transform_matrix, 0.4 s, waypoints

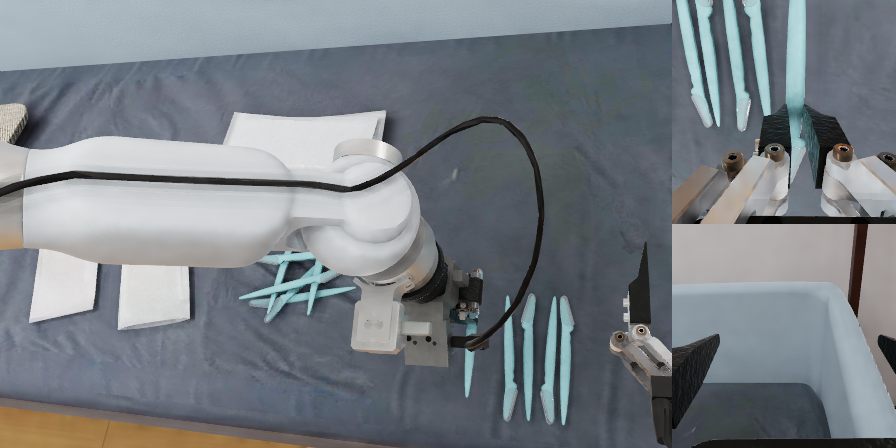R 373 -273 373, 100 3 3, 3 -100 -3, 97. L 414 -57 68, 6 -16 -99, 1 99 -16, 10. Camera 149 -199 858, 41 34 -84, 16 -94 -30
right matrix: -0.027 0.026 0.999 0.373 -0.033 -0.999 0.025 -0.273 0.999 -0.033 0.028 0.373; gripper: 0.097
left matrix: -0.998 0.006 0.055 0.414 -0.003 0.987 -0.163 -0.057 -0.055 -0.163 -0.985 0.068; gripper: 0.010

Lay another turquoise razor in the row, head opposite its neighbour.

left matrix: -0.998 -0.020 0.059 0.408 -0.030 0.985 -0.170 -0.072 -0.055 -0.172 -0.984 0.024; gripper: 0.000
